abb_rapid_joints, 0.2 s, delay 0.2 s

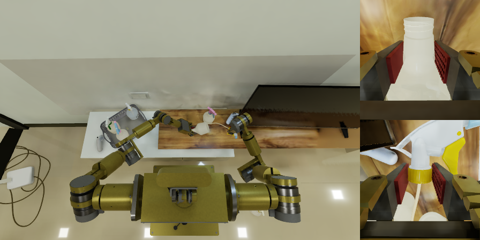R joints -75 90 -120 110 4 -113 -42, 463 -341 127, 18 3 -98, -94 28 -17, 30. L joints -127 -105 147 -39 129 -47 48, 477 -87 53, 8 -56 -82, 99 14 0, 35. Camera -9 2 1410, 39 2 -92, 0 -100 -2
T_ROB_R: MoveAbsJ [-75.3,89.6,-119.8,110.3,4.0,-112.6,-42.3], vmax, fine, tool0;
T_ROB_R: g_MoveTo 30.3;
T_ROB_L: MoveAbsJ [-127.1,-104.8,147.2,-38.7,129.4,-46.6,48.1], vmax, fine, tool0;
T_ROB_L: g_MoveTo 35.3;

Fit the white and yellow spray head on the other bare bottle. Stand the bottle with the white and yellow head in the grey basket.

T_ROB_R: MoveAbsJ [-74.7,89.7,-119.7,110.9,4.2,-113.7,-42.2], vmax, fine, tool0;
T_ROB_R: g_MoveTo 0.0;
T_ROB_L: MoveAbsJ [-127.4,-104.3,147.7,-40.2,129.6,-47.3,46.9], vmax, fine, tool0;
T_ROB_L: g_MoveTo 0.0;
